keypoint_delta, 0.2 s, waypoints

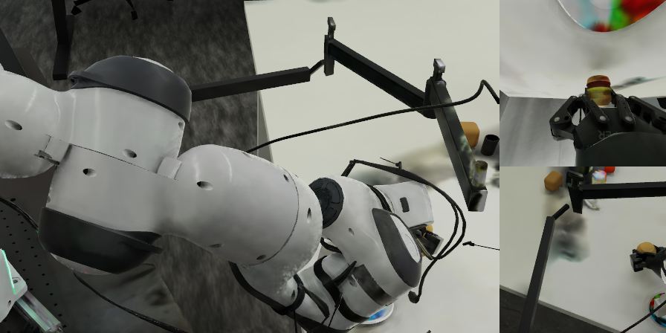R 278 745 946, 55 60 58, -71 -4 71, 50. Camera 1614, 0 55 84, 100 0 0

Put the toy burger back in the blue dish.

R468493472473503522529508465
